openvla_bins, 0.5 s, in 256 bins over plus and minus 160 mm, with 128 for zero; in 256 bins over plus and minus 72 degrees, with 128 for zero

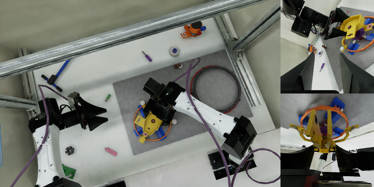R 63 115 851, -13 42 90, 86 50 -11, 70. L -144 82 744, 87 -30 39, -4 74 67, 50. Camera 956, 0 -19 -98

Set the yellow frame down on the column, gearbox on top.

128 130 135 129 127 128 86 128 128 128 128 128 128 147
